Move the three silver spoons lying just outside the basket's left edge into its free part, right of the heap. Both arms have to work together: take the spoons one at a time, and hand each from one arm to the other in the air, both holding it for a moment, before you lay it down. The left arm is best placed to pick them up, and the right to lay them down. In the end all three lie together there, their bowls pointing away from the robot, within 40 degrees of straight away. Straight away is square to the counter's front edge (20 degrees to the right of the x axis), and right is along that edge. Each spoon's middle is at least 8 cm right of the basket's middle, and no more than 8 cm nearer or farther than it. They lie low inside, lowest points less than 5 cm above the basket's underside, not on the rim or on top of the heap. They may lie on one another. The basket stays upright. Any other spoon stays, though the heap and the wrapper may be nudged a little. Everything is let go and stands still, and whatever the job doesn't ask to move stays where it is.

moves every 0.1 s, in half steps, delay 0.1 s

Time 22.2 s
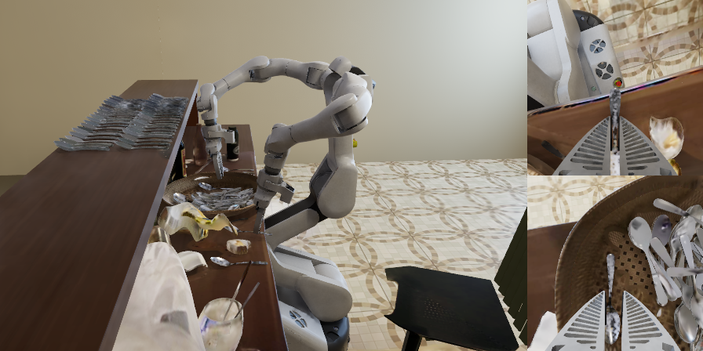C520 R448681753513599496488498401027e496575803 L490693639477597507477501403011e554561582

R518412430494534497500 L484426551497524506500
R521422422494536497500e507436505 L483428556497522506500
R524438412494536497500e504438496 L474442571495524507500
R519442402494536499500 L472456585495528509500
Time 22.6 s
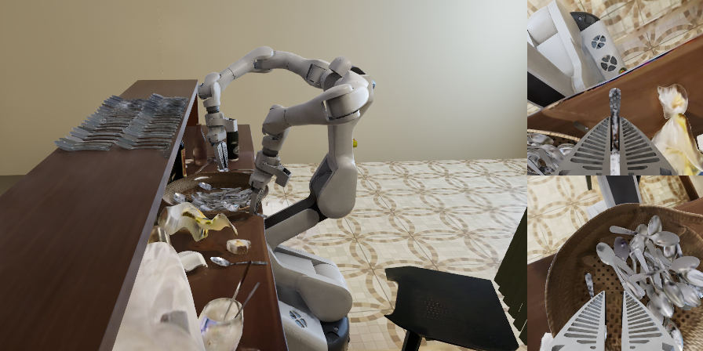C520 R453666737515598488465494407027e498565805 L487679650474596510462499408011e549553585

R526460396494536497500 L470474603495530509500
R529472391494536497500 L473488614497532510500
R530486397496532498500 L473496614497532508500
R531494407496526498500 L475498612497530508500
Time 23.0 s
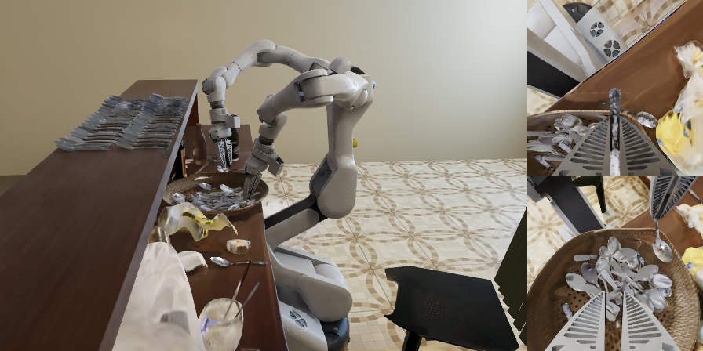C520 R459658716513597479442490419027e497558802 L481673670470595513444494417011e532544596

R531512425498518498500 L479500592497524506500
R529526439498514500500 L487500575498520504500
R527538459500506500500 L491500547498512502500e468508531
R525540475 L497500530500506502500e482514514
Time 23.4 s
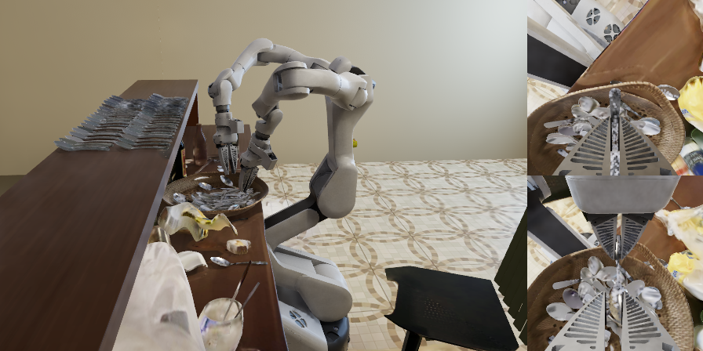C520 R464662700511596475432489428027e494557796 L476672689468593517432490428011e520541608

R518530484 L503506506
R513522489
R507512495 L496500502
R504504498 L496500502
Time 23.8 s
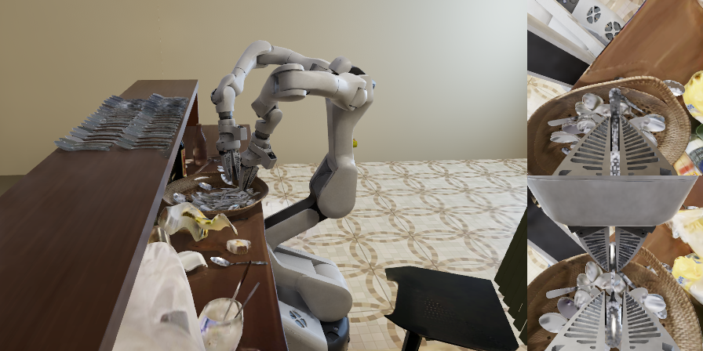C520 R466666698511596475432489428027e493558794 L477673689469594517431490428011e518542609

L496498502
L496498502
L496498502
L496498502
L496498502
L496498502
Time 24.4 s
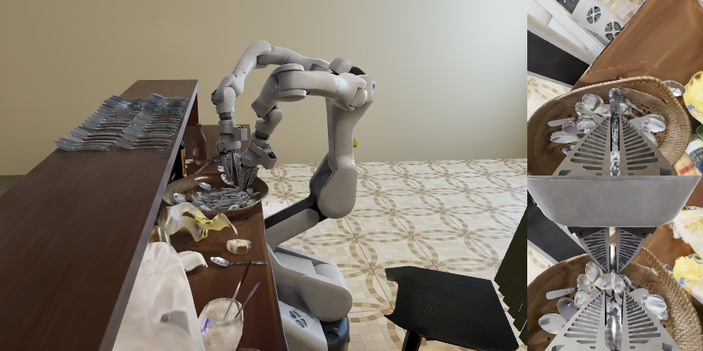C520 R467666698511596475432489428027e493559793 L477673689469593517431490428011e518543609

L496498502
L496500502
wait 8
R502506498
R502512496
R505524494
R507534493502502498500
R504532496
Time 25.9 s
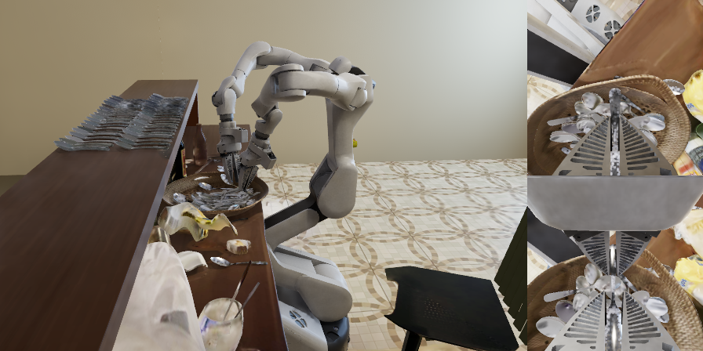C520 R468669696511596475432489428027e492559793 L476673689469593517431490428011e518543609

R502528496
R502518498500500500495
R500512502500500500495
R498506504500500500489
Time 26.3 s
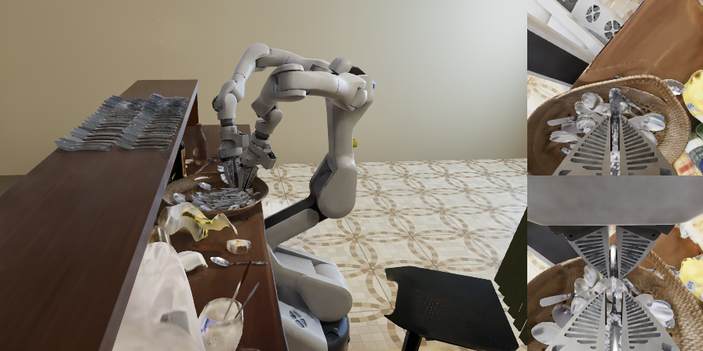C520 R469672695512596476432490428023e491561791 L476673689469593517431490428011e518543609

R498506504500500500489
R498504504500500502491
R498504504500500502494
R496504504500500500495
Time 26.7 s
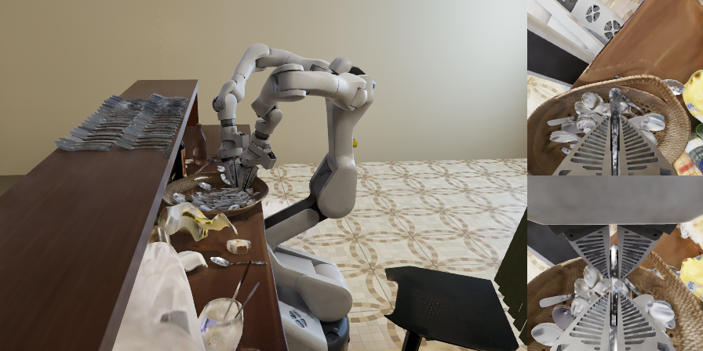C520 R469673695511596475431490428006e491561791 L476673689469593517431490428011e518543609

R496504504500500500495
R498504504500500500495
R498504504500500500495
R498504504502500500505
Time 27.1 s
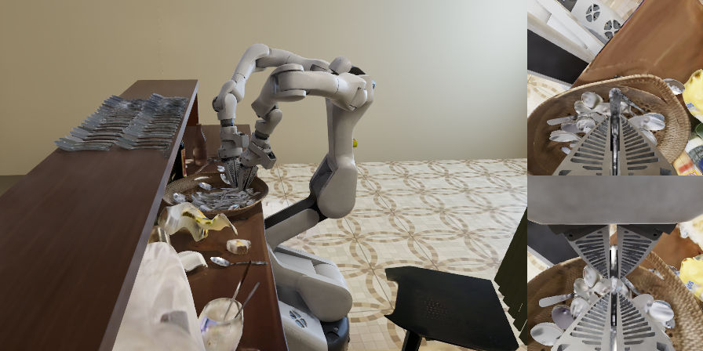C520 R469673695512596475432490428006e491561791 L476673690468593517431490428011e518543609

R498504504
R498504504
R498504504
R498504504
R498504504
R498502504 L502500500500500500514
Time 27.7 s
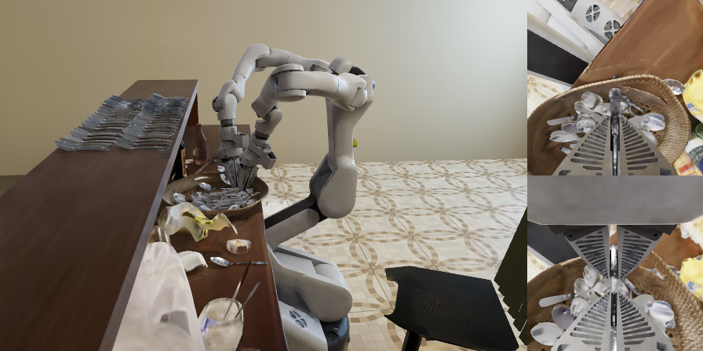C520 R469673695512596476432490428006e491561791 L476673689468593517431490428011e518543609

R498502504 L502500500500500500511
R498502504 L502500500500500500507
R498502502
hold
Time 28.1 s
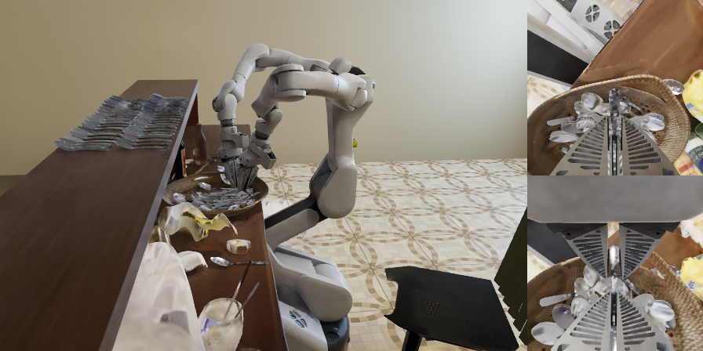C520 R468673696512596476432490428006e491561791 L476673689468593517431489428020e518543609

hold
L500498500
L500496498
R498502504 L505490493
R497502506 L512486487
R490502521502492502500 L522490470502496498500
R484502536504484504500 L531494457506492497500
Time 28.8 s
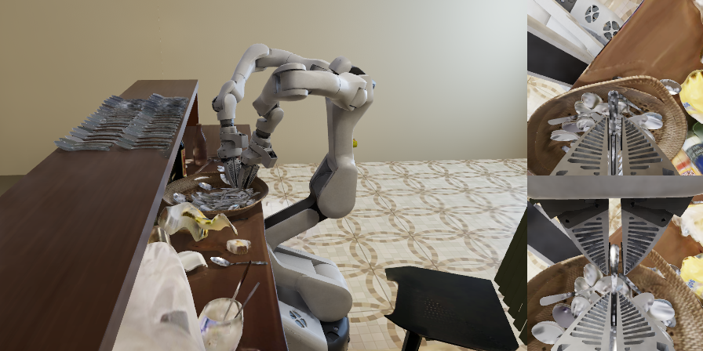C520 R468673697512597477432491427006e491561791 L478671688468593517431490428020e521542606

R471502561505476507500 L537506442510488497495
R461500580505468507500 L540516434512486497495
R451500595507462507500 L539532440516484502490
R448502605509460507500 L532544449517482506492e618594417
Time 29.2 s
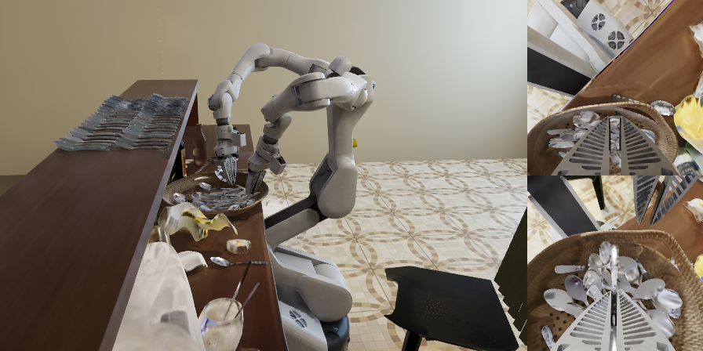C520 R462674710512598483448492415006e493562795 L485673676468592520437495423014e535549593

R449504609509458509500e509520523 L525558471521480512494
R451508609509458509500e508522521 L520572482520480516500
R456516602509460505500 L510568501526482523500
R457522598509462505500 L499564510525486529500
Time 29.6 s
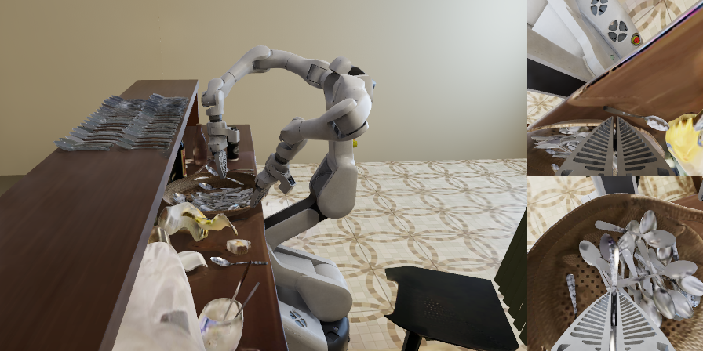C520 R450675734508600494479496402006e494565799 L491688670456585528447500415002e555568581

R465536579508470503500 L456534515527492545500e508542501
R471546557504478500500 L451524521529496548500
R480554532502486496500 L461516524524502539500
R486554513500492496500 L491532527519504524500
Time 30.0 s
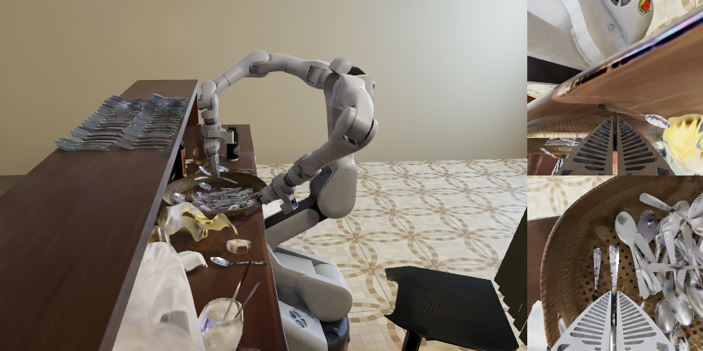C520 R443683747507600500495500400006e493571797 L479691673431562538451499413002e554577582

R494546501 L495530524512504515500
R498534498500500496500 L498526522509506511500
R500518496 L496514516507504509500
R503508494 L497508510506502505500
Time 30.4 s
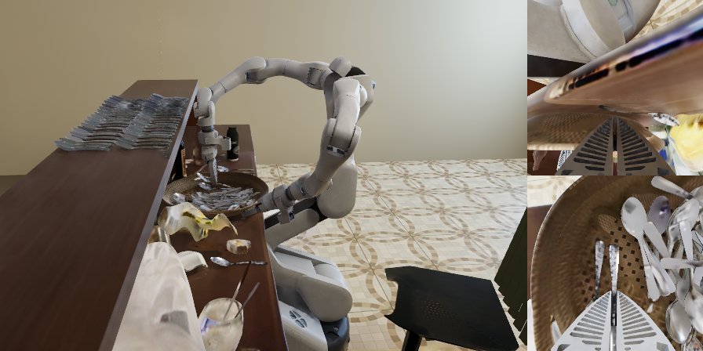C520 R442690748508600500496501400006e492576794 L477694676427552543449500414002e545585585

R504502496 L499504508
R504500496 L497500506
R502500496 L500500504
R502500496
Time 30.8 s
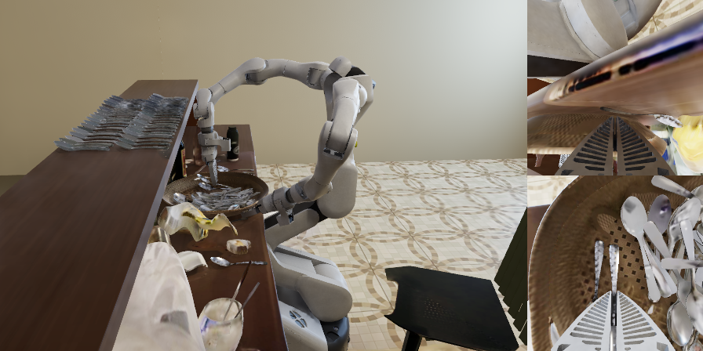C520 R442690748509600501496501400006e491576793 L477695677426551545449500414002e543587586

R502500496
R503500494
R503500494
R502500496
R502500496
R502500496
R502500496
R502500496
R502500496
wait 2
R502506496 L496502502
R502512496 L494502503
R502524496500498500500 L489506505
R498530498 L485510506
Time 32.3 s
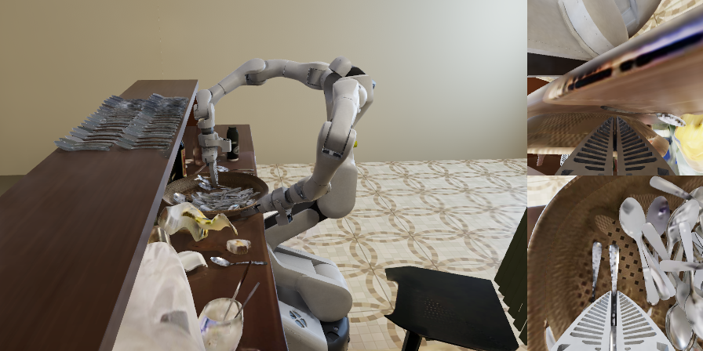C520 R443692746510600500496500400006e491577793 L475695678426550545448500415002e542588587

R500528500 L483510506
R500524502 L485508506
R500522502 L487508505
R498518502 L487508505
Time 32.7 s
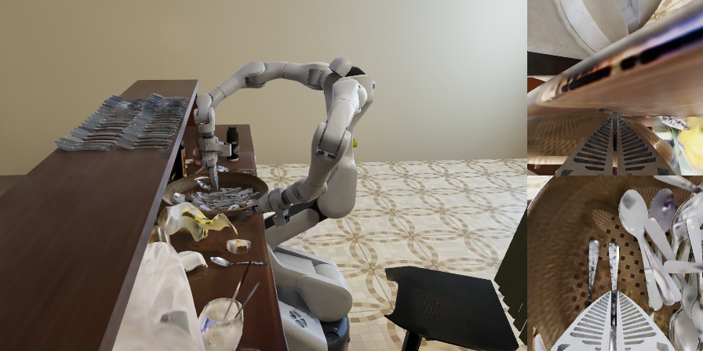C520 R443696746510600500497500400006e491580791 L473697680426550545448500415002e539589588

R498512502500498500514 L492506503
R498506504500498500514 L494504499
R500502504502500500510 L501500494
L503500488
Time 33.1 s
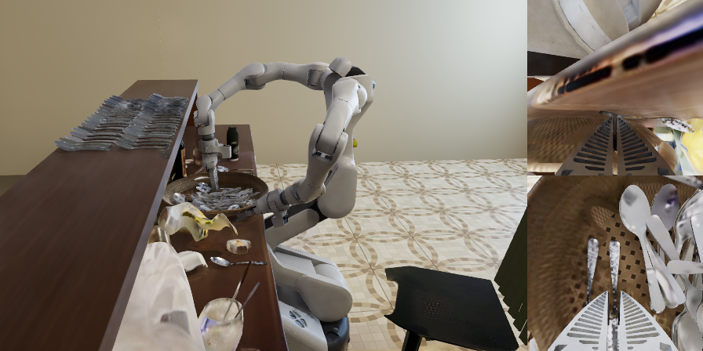C520 R443698746510600500497500400018e491581791 L472698680426550545448500415002e537590589

L510500483
L514500483
L517500478498498500500
L519500474498496500500
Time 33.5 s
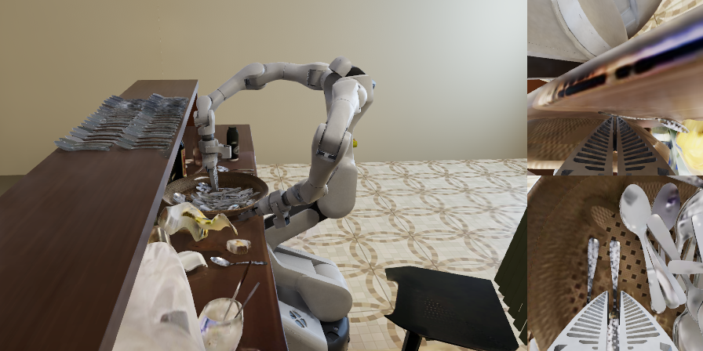C520 R443698746510600500497500400018e491581791 L474698678426550545448501414002e540590588

L520500466500490500500
L518500462500486500500
L521502460500484500500
L521502458500484500500
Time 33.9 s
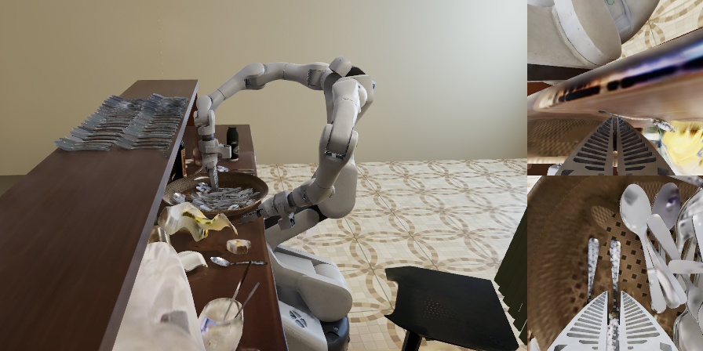C520 R442698746509600500497500400018e491581791 L477698672423550540454500411002e544590586

L519504456500484500500
L515504453498484498500
L513504455498484498500
L509504453498484500500
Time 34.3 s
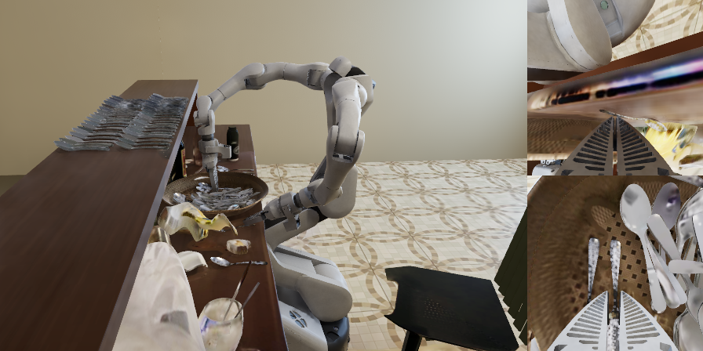C520 R442698746509600500497501400018e491581791 L479698664419550532464500407002e549591585

L507504458500486500500
L505504460500486498500
L500504462498488498500
L498504466498488498500e496500502
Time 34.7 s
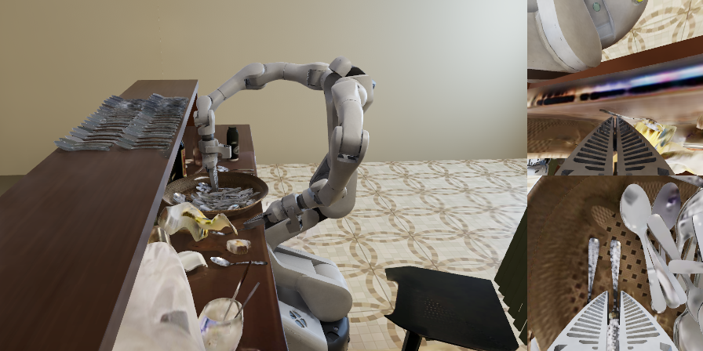C520 R442698746509600500497501400018e491581791 L480697656417550524472500404002e551591584

L499506472500490498500e490500503
L496504479500494500500
L500506486
L501506490
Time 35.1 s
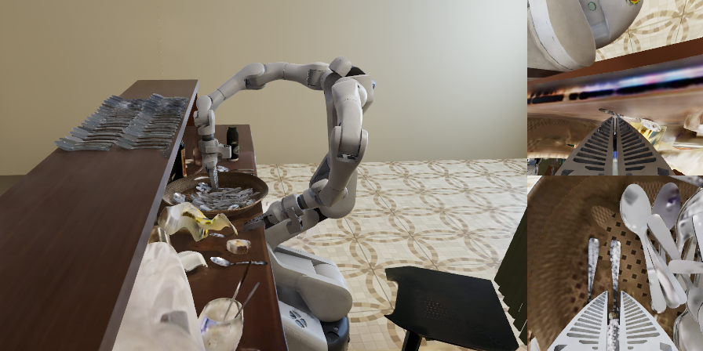C520 R442698746509600500497501400018e491581791 L479697653416549521476501403002e551591584

L503506492
L503506492
L503506494
L503506494
L503506492
L503506492
L503502494
L503500494
L503494494499494494500
L502490496499492492500
